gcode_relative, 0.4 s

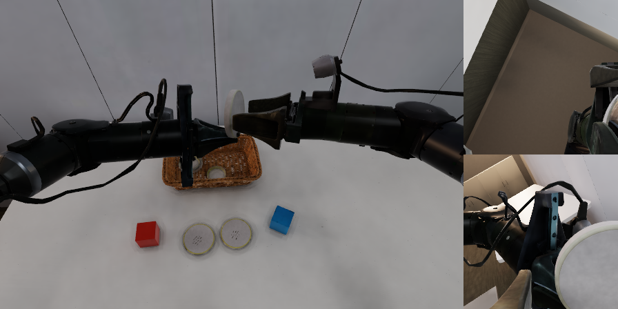R 310 -28 421, 30 95 -11, 83 -32 -46, 99. L 302 7 380, 18 -97 -16, 47 -6 88, 3. Camera 5 16 688, 64 -3 -77, -5 -100 0

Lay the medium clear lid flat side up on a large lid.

T1 G91 G1 X2.1 Y8.1 Z-1.2 A0.0 B0.0 C0.0 S99.6
T2 G91 G1 X-0.1 Y0.0 Z-0.3 A0.0 B0.0 C0.0 S0.0
